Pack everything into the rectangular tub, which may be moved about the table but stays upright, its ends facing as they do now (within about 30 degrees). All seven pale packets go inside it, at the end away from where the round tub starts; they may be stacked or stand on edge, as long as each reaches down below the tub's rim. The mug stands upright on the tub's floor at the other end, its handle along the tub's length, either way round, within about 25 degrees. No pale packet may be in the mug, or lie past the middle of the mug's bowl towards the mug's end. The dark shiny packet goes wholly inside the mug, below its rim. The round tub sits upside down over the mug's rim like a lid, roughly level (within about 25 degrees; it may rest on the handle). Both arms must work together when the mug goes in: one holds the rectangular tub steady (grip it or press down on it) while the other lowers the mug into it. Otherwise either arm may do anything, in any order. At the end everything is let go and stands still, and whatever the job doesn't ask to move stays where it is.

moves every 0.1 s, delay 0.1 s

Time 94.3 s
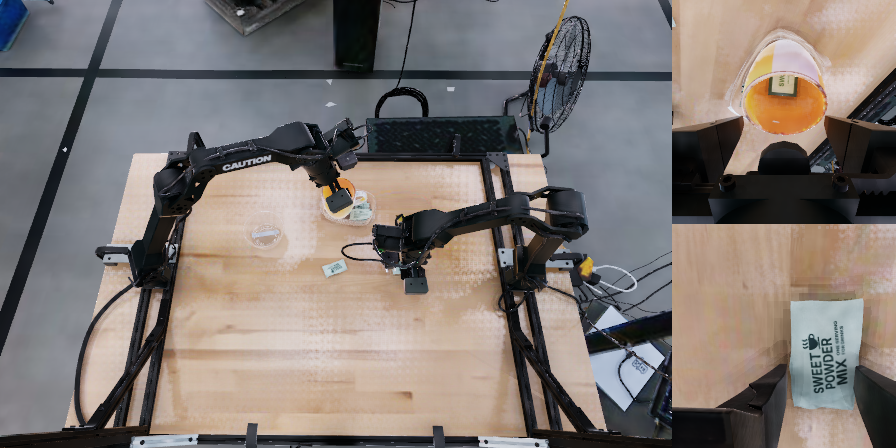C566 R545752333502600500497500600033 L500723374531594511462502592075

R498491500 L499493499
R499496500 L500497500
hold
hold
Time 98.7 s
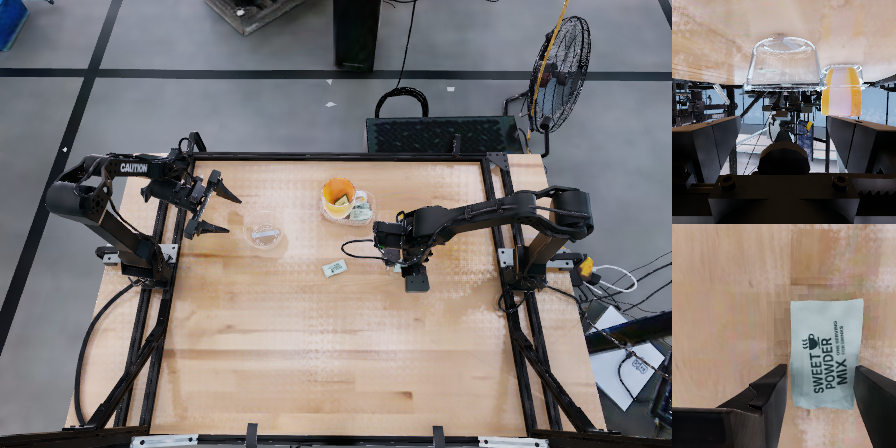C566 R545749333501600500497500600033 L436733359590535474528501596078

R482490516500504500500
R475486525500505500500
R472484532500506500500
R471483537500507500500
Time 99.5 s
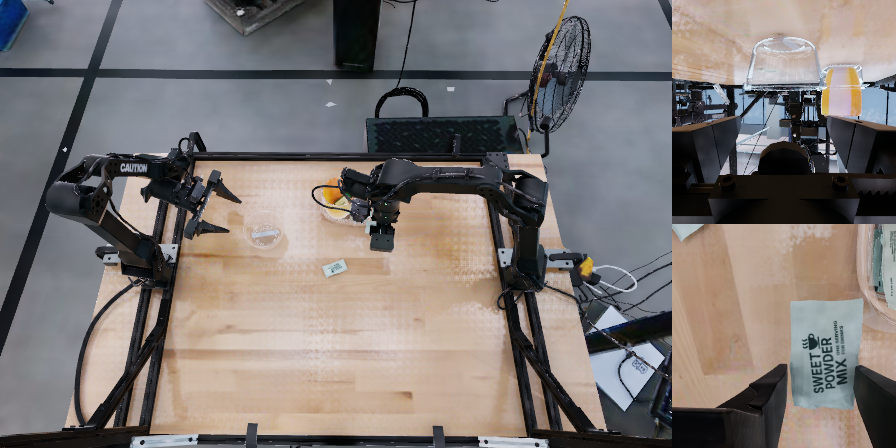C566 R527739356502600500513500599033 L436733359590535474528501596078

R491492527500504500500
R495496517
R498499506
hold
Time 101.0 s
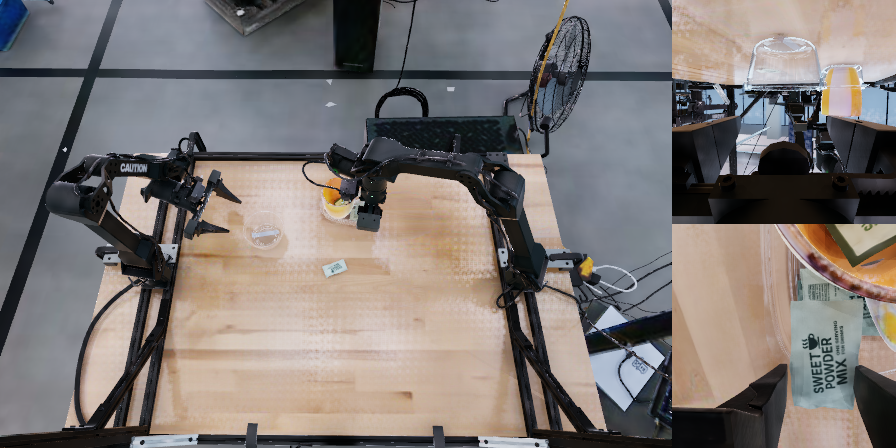C566 R521739367502600500517500599033 L436733359590535474528501596078

R499501501500501500514
R500500500500501500509
R500500500500500501505
hold
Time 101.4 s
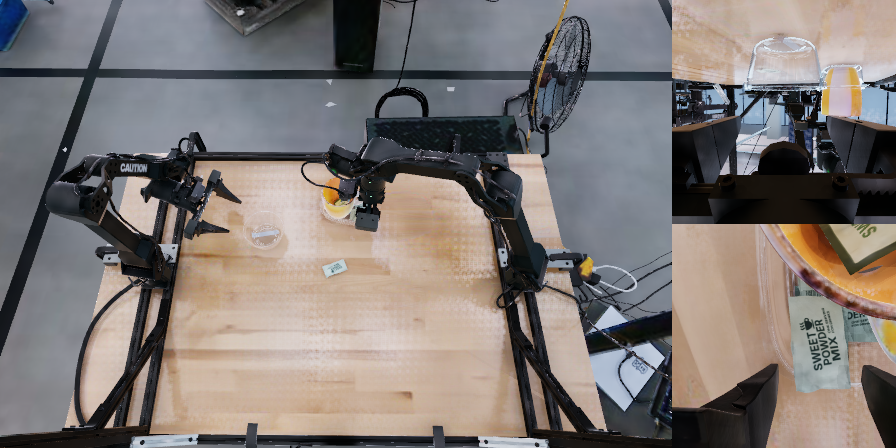C566 R521740368502600500517500599043 L436733359590535474528501596078

hold
hold
R503495499
R505491497
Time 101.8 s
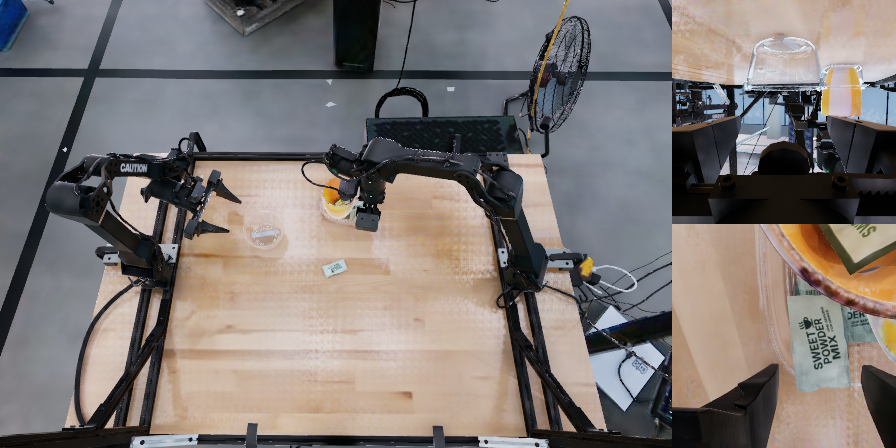C566 R521740368502600500517500599043 L436733359590535474528501596078

R507488496500500500514
R508489497500500499514
R507491497500500499508
R504495498
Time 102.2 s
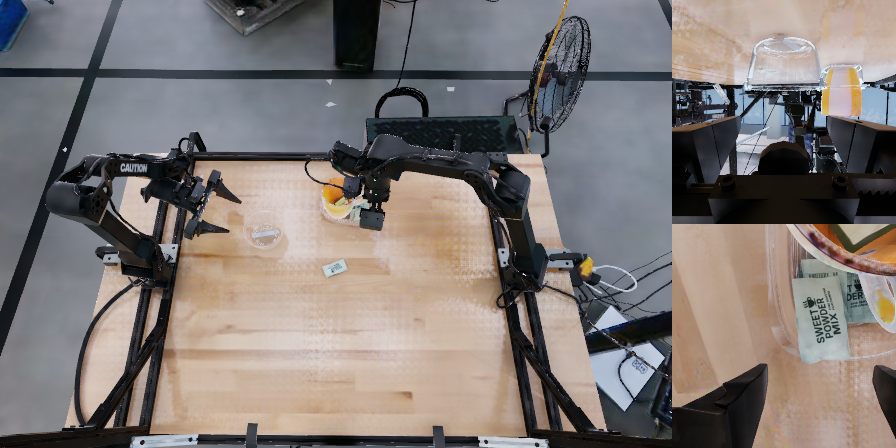C566 R523735366502600500517500599055 L436733359590535474528501596078

hold
hold
hold
R491503493500496500500
R471508472500484500500
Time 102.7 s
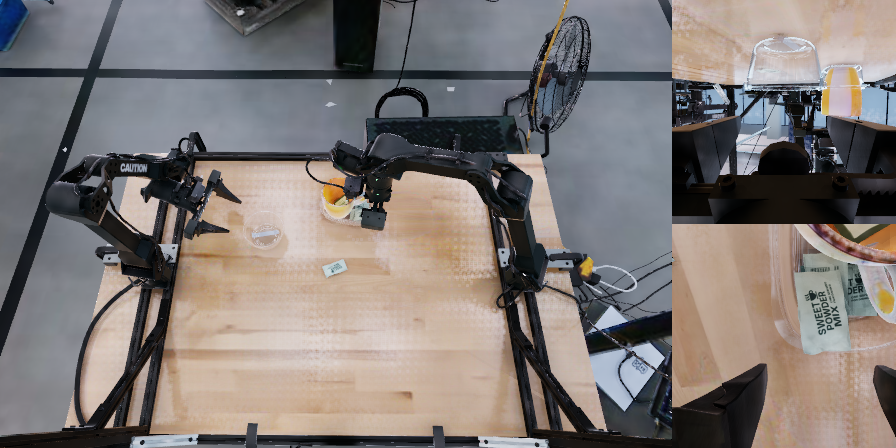C566 R523734366502600500517500599055 L436733359590535474528501596078

R451514446500471500500
R445519428500464501500
R453520427500466500500
R471515447500477500500
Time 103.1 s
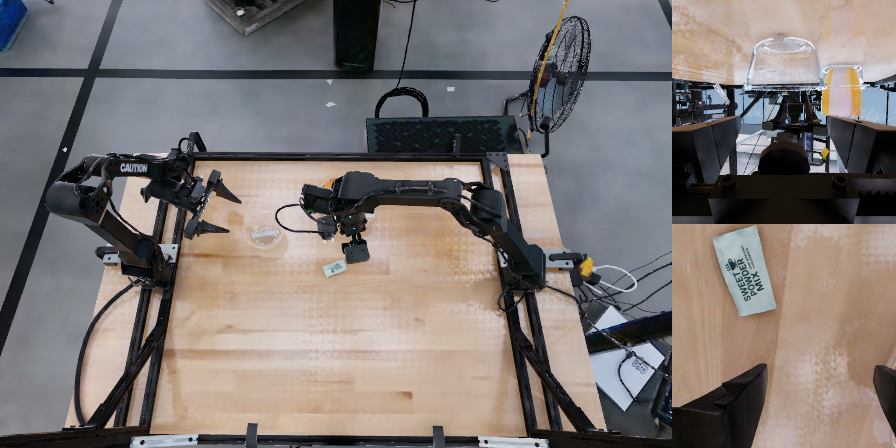C566 R506741344502600501478500597055 L436733359590535474528501596078

R488506477500491500500
R499501496
R499500502
hold
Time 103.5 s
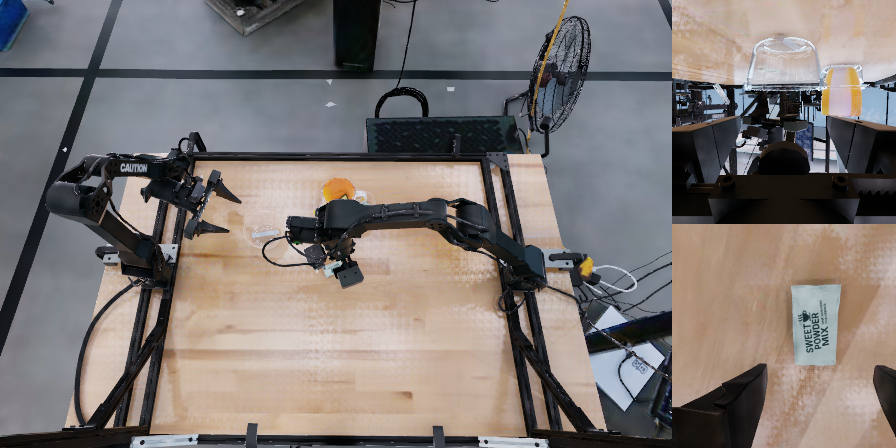C566 R501744334502600501464500593055 L436733359590535474528501596078

hold
hold
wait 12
R500506500
R500512499
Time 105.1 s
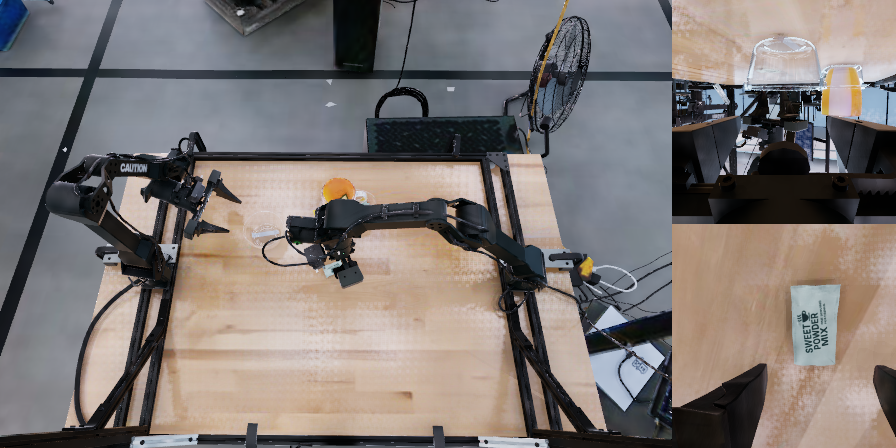C566 R501744334502600501464500593055 L436733359590535474528501596078

R500516500
R500515500
R500508501
R500507501
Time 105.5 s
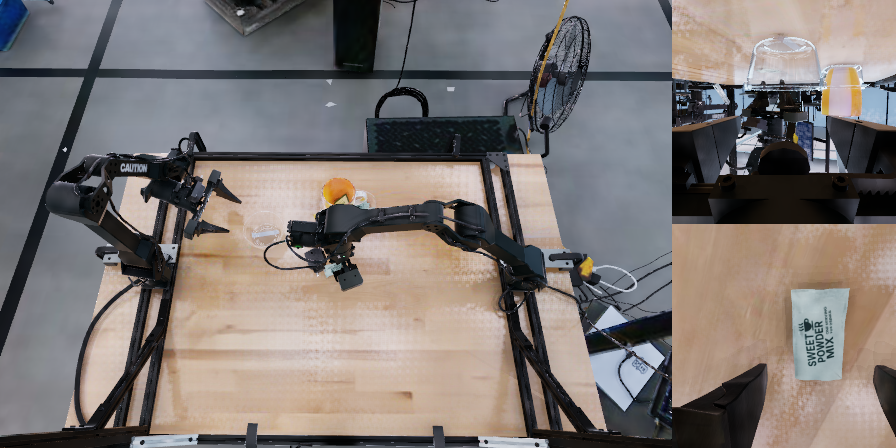C566 R501749334502600501464500593055 L436733359590535474528501596078

R499509500
R499511500
R500509500
R500507501
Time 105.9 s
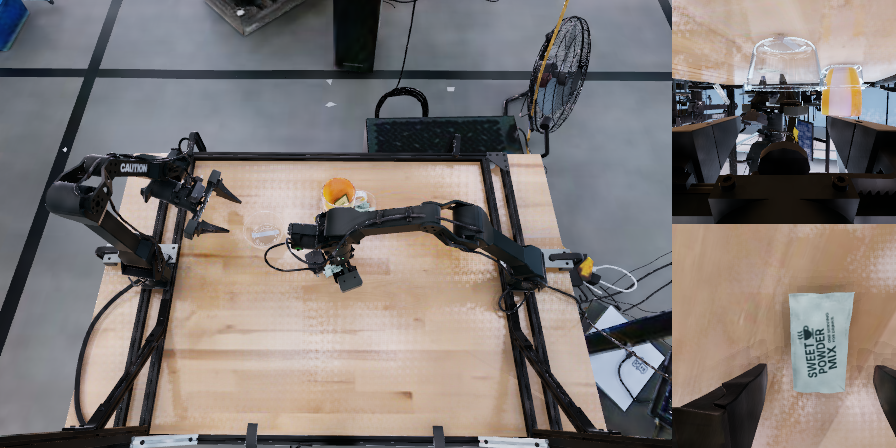C566 R500752334502600501464500593055 L436733359590535474528501596078

R500506501
R500506501
R500506500
R500503500501499501472
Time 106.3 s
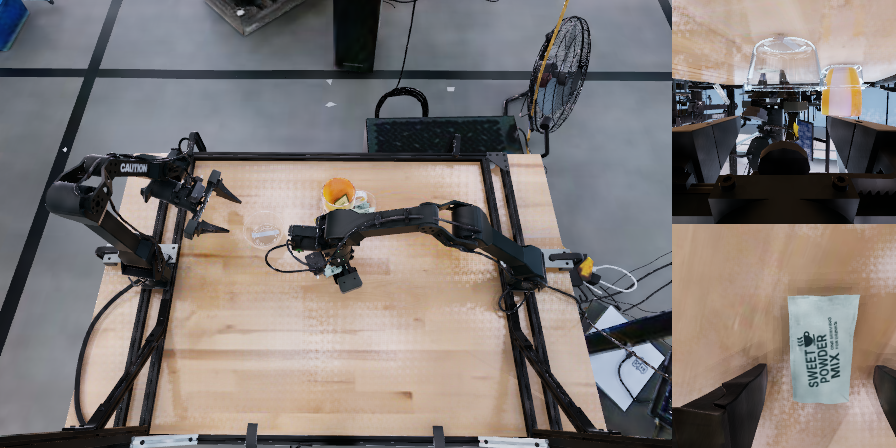C566 R500755334502600501464500593055 L436733359590535474528501596078

R500501500500499500472
R501501500500500500482
hold
hold
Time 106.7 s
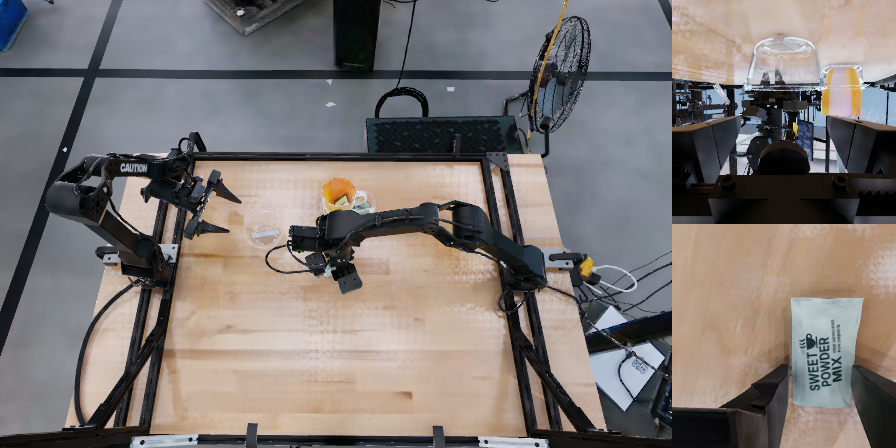C566 R500755334501600501464500593032 L436733359590535474528501596078

hold
R500495500500500499506
R500489500
R500485500
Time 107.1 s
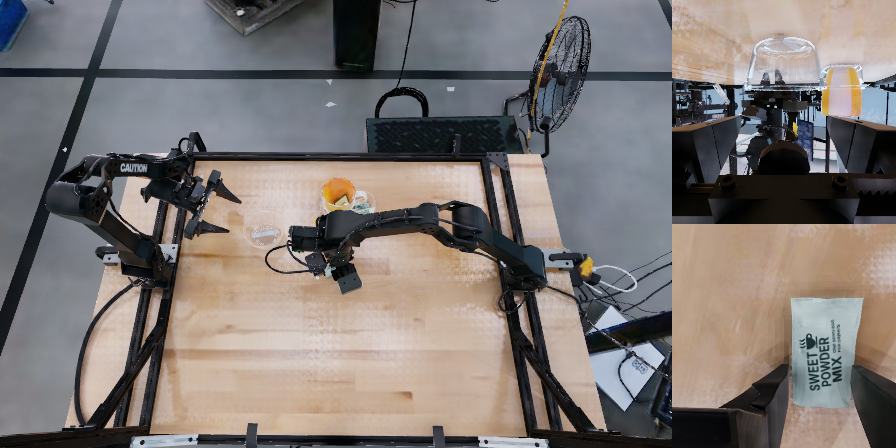C566 R500754334502600501464500593031 L436733359590535474528501596078

R499483500
R499489500
R499495500
R499498500
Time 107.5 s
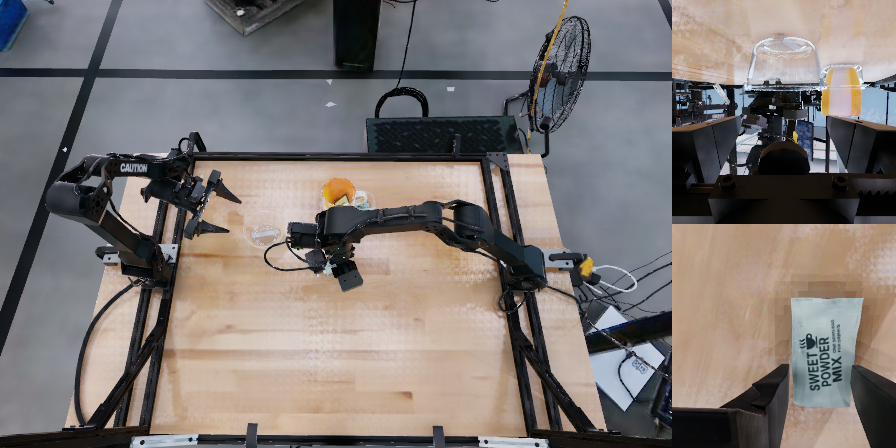C566 R501750334502600501464500593031 L436733359590535474528501596078

hold
hold
R499498500
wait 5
R505492512500505500500
R519471539500516500500
R540450567500529500500
R557439576499536500500
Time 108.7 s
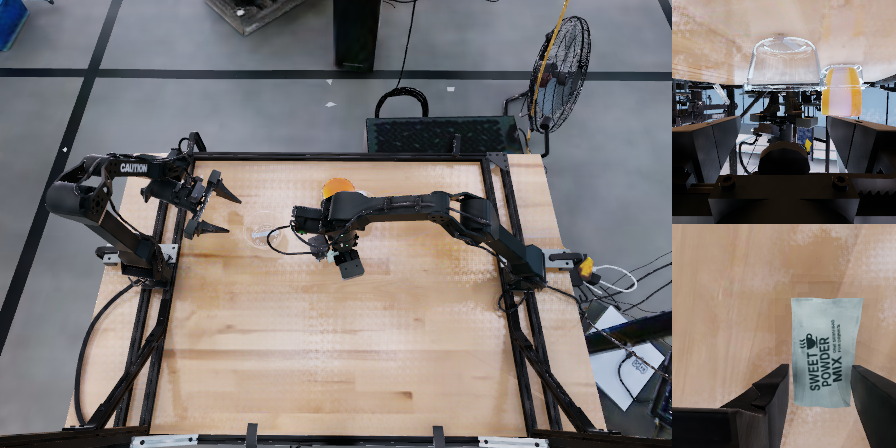C566 R505742344501600501477499597031 L436733359590535474528501596078

R561445564500534500500
R546464538500523500500
R520485514500509500500
R504497502
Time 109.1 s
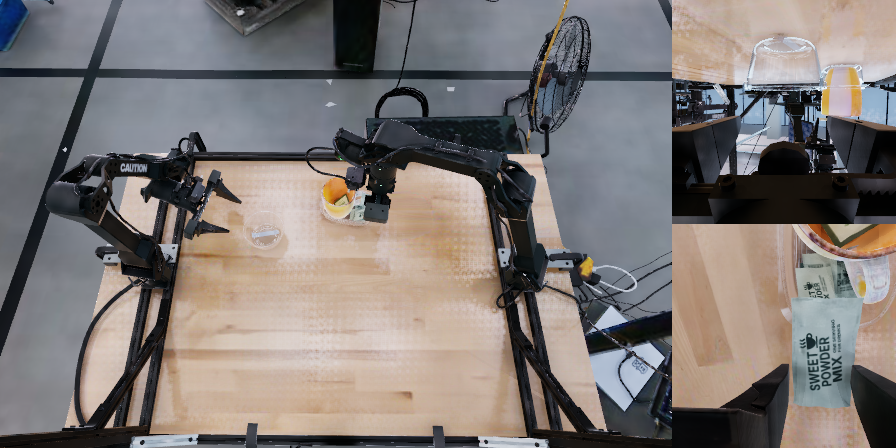C566 R525723366502600501517499598031 L436733359590535474528501596078

hold
hold
hold
L503506500
L505511500
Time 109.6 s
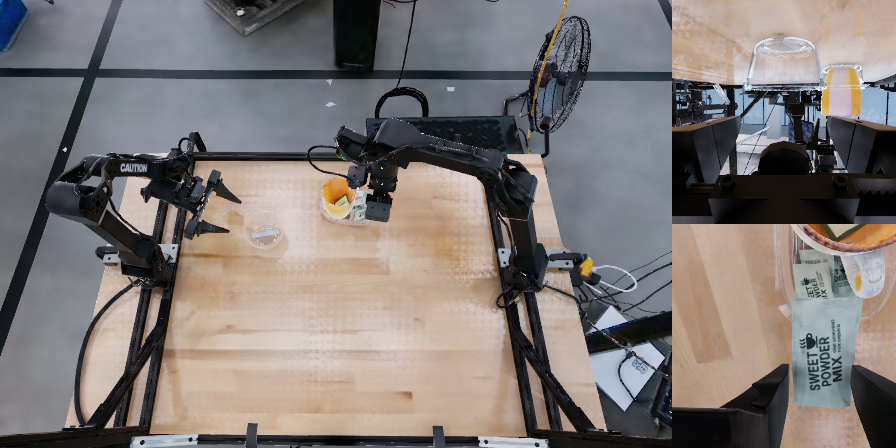C566 R525723366502600501517499598031 L436733359590535474528501596078

L506514498
L505513498
L505514499
L505514499
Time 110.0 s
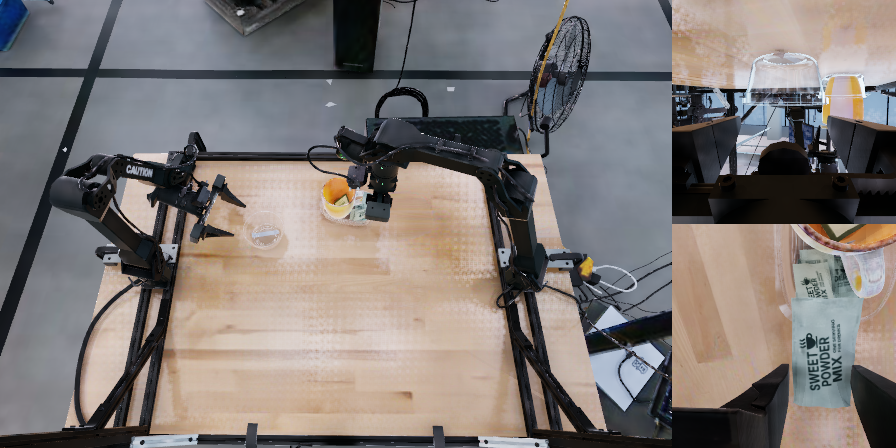C566 R525723366502600500517499599031 L438738358590536474528501596078

L505514499
L505513499
L506513499
L506513498
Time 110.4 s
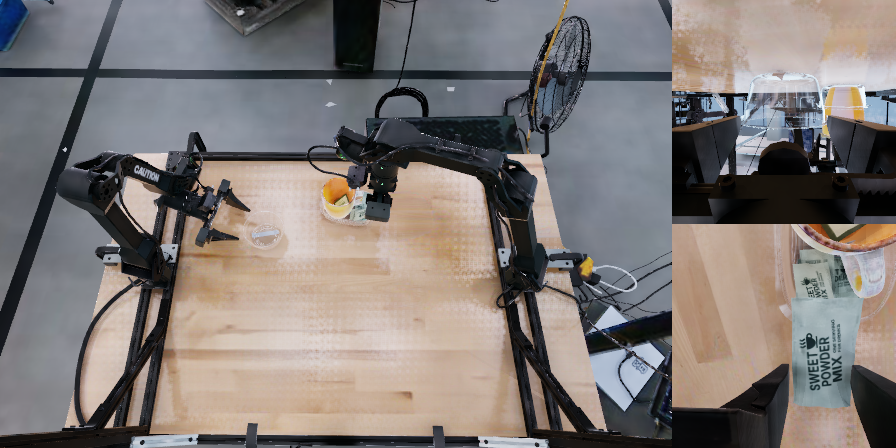C566 R525723366502600500517499599031 L440744358590536474528501596078

L505514499
L505513498500499499500
L507511498
L510510497
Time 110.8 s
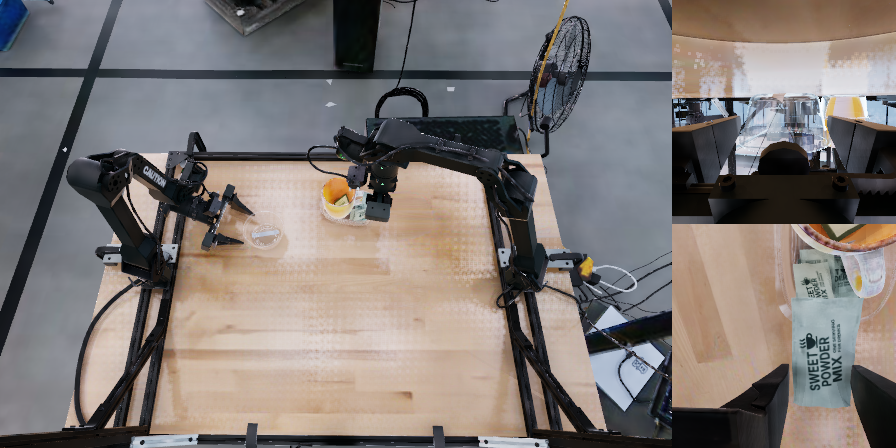C566 R525723366502600500517499599031 L442749357590535475527500596078

L511511497
L509509497
R499506500 L508506497
R498512500 L508503498
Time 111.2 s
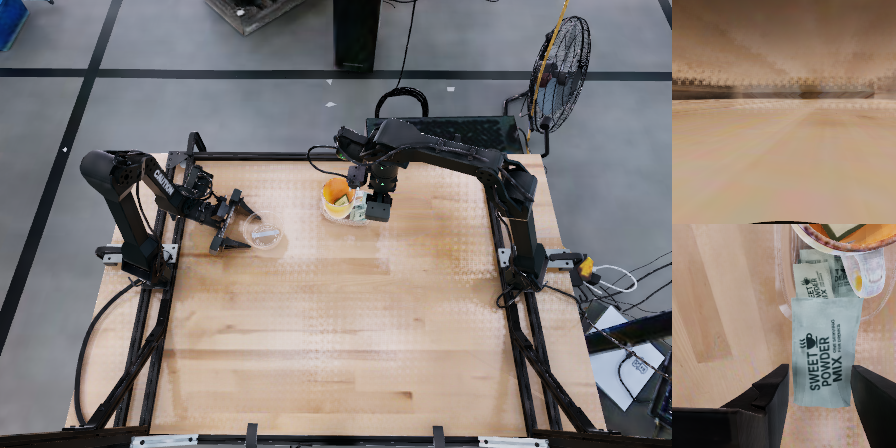C566 R525723366502600500517499599031 L446753356590535475527500596078

R498515501 L508502497
R498512500 L506501498
R498512501 L505501498
R498513501 L505501498
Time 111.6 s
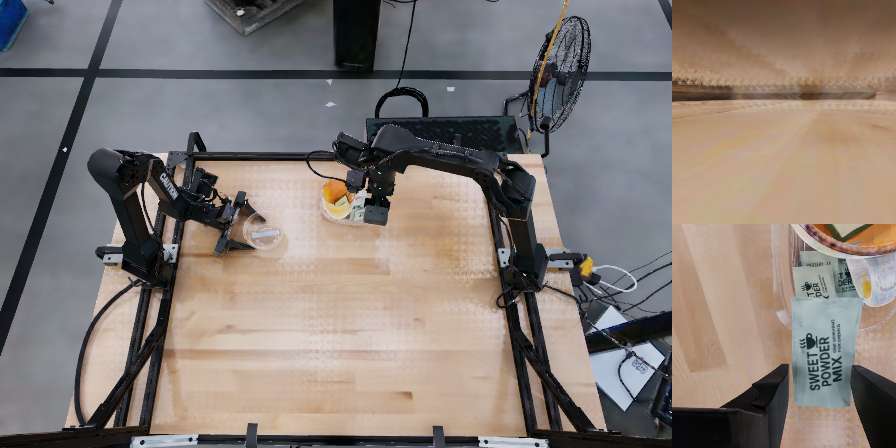C566 R525728366502600500517499599031 L448753356590535474527500596078

R498515501 L506501498
R498511501 L504501498
R497510501 L502500500
R497510502
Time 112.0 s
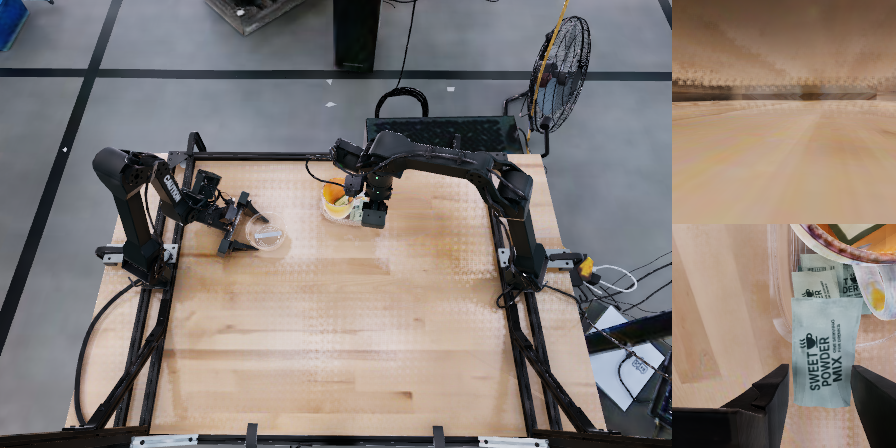C566 R524733366502600500517499599031 L450754355590536474527501596078

R496511502
R496509502
R497506502
R497504502
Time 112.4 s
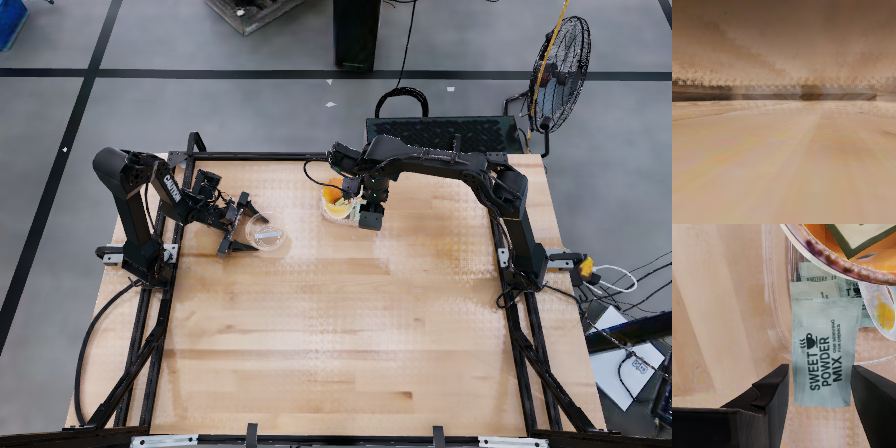C566 R522737367502600500517499599031 L450754355590536474527501596078

R496504503
R496505503
R497503502500500501514 L500500499500500499490
R499501501500500501509 L500500500500500499490
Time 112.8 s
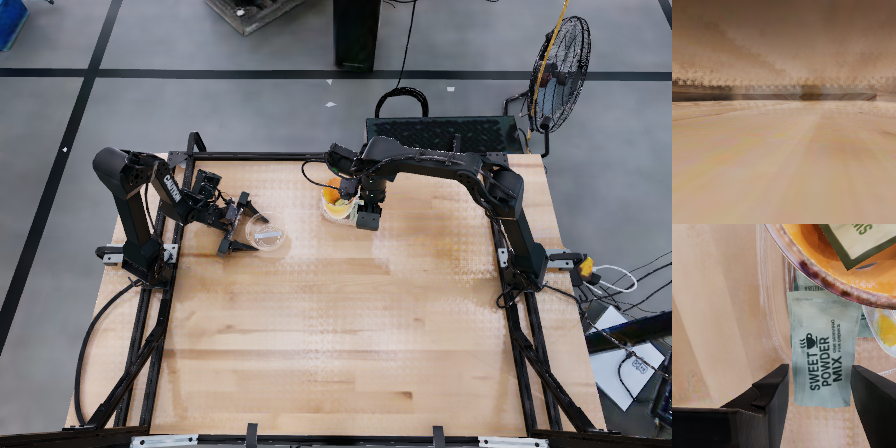C566 R521739368502600500517499599035 L450754355590536474527501596077

R500500500500500500505 L500500500500500500492
L500500500500500500492
L500500500500500499492
hold
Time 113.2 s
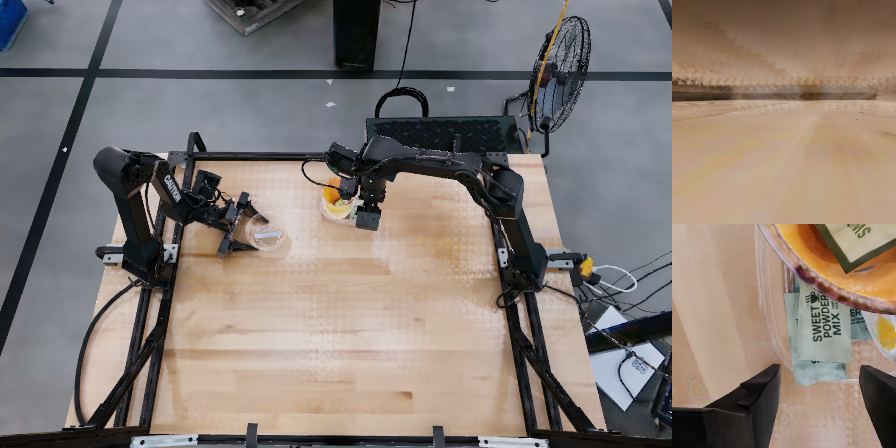C566 R521739368502600500517500599041 L450754355590535474527500596077

L500498499
L500496500
L500495500
R503495498 L500493500
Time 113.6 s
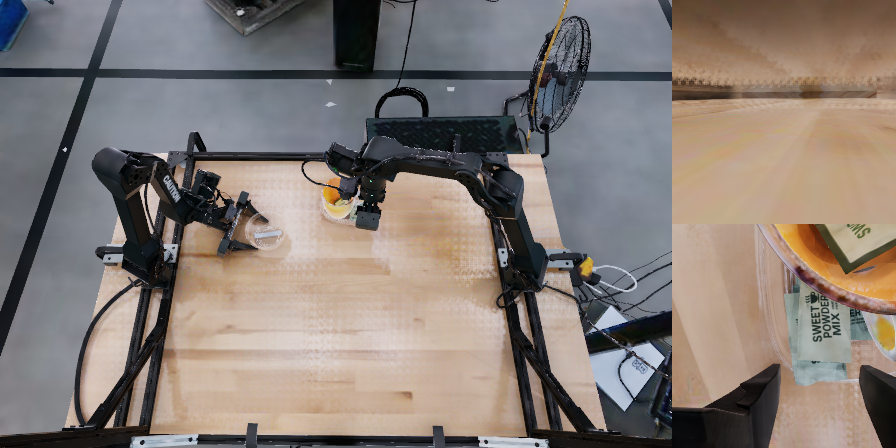C566 R521739368502600500517500599041 L450753355590535474527501596077

R507491496 L500490500
R510489495 L500489500
R507493497 L500493500
R503498499 L500497500
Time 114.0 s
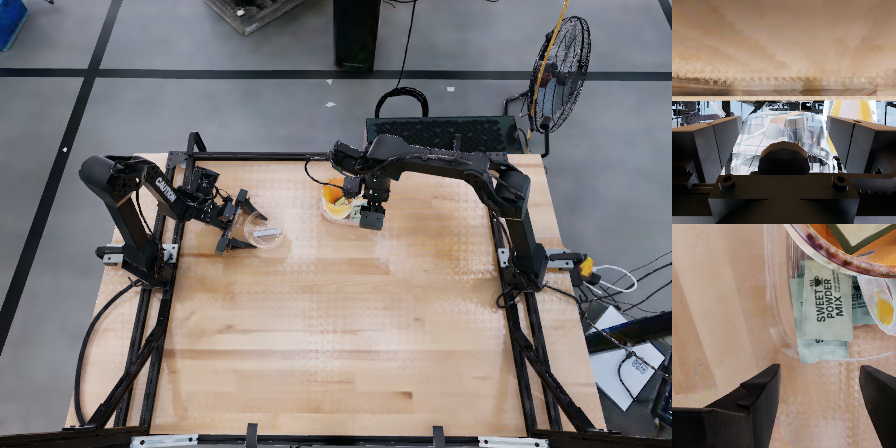C566 R523736367501600500517500599041 L450749355590535474527501596077

hold
hold
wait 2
R504500508500503500500
R515500530500510500500
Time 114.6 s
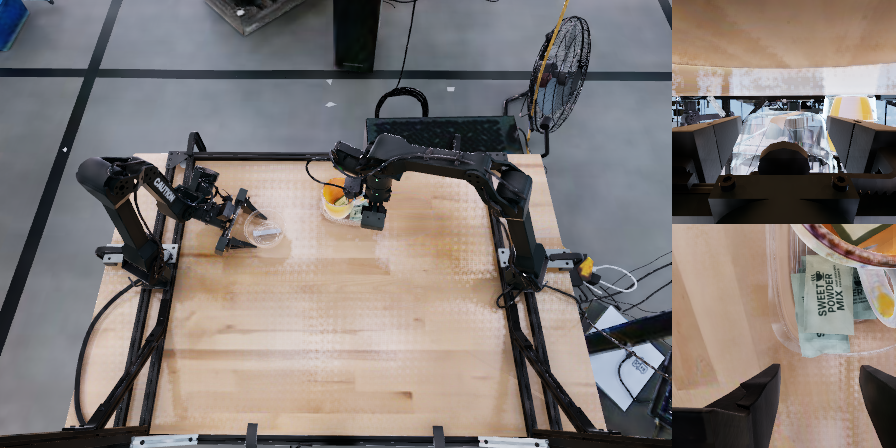C566 R524735367502600500517500599041 L450749355590535474527500596077

R532500554500518500500
R546500568500523500500
R553500566500524500500
R550500554500521500500
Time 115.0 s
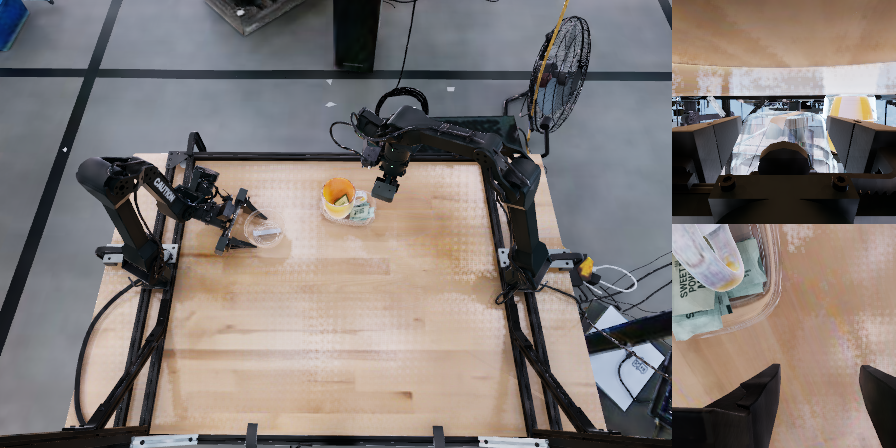C566 R537735388502600499541500591041 L450749355590535474527500596077

R534500533500514500500
R514500513500505500500
R502500502
hold
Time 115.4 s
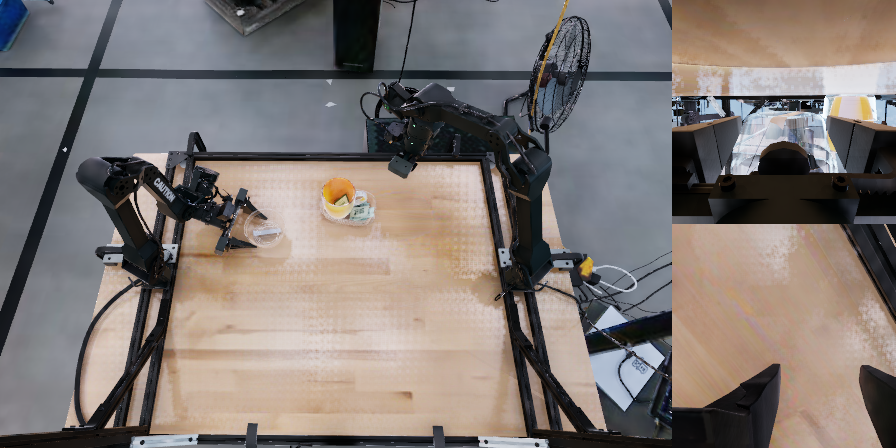C566 R549735400502600499556499583041 L450749355590535474527500596077

hold
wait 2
L501494501502501500490
L502489502504501499490
L503486503508502497490
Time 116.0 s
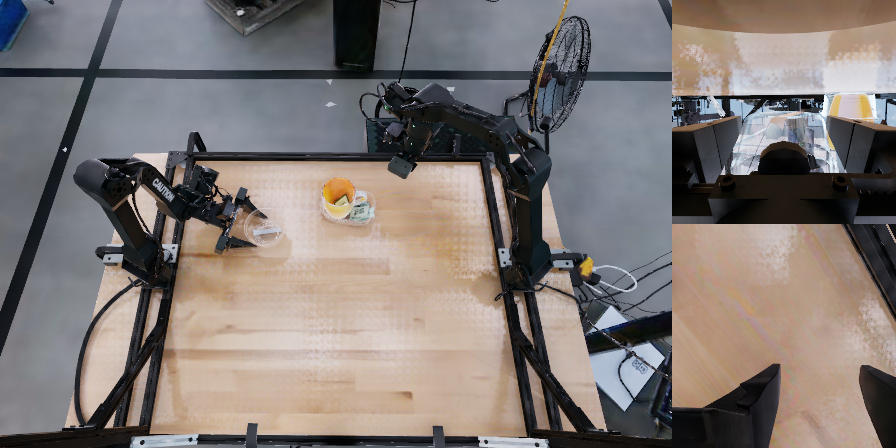C566 R549735400502600499555499583041 L450747355590535474528499596077

L504486504511504496490
L504487505513504497490
L504487504514504497490
L505487504514504496490
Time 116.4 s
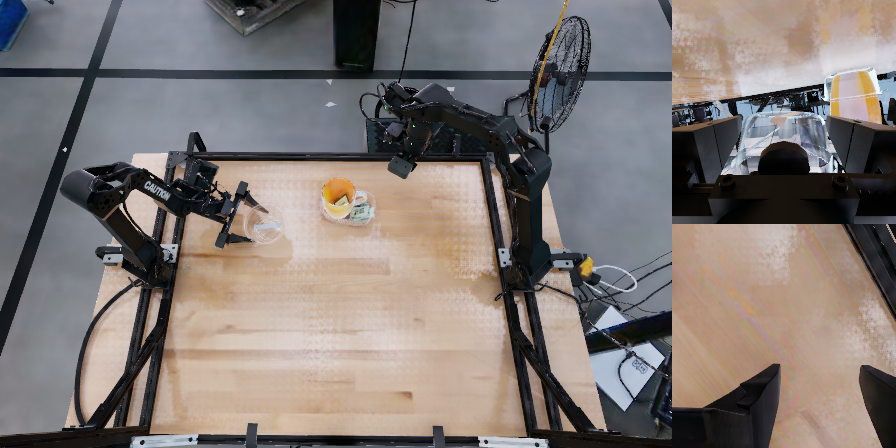C566 R549735400502600499555499583041 L452742357591534475532483593076

L505487505514504496490
L505487505514504496490
L505487505514505496490
L506487505514505496490
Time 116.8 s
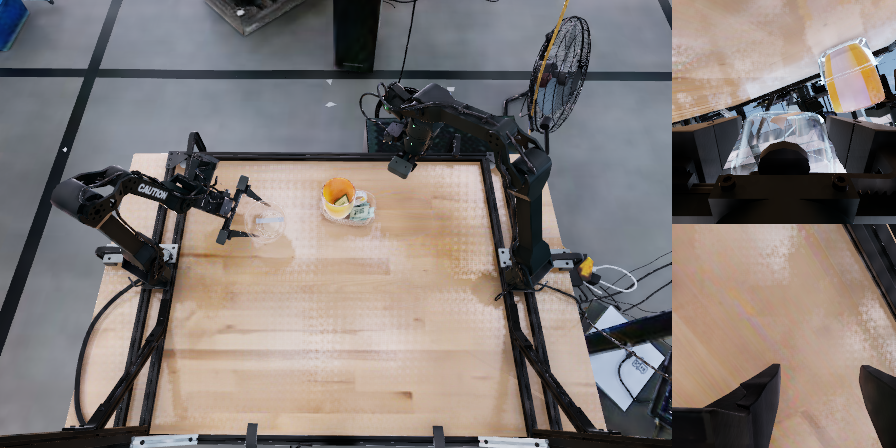C566 R549735400502600499555499583041 L454737359591534476536465587076

L506487505515504496490
L506487505515504496490
L506488506514504496490
L506487506515504496490
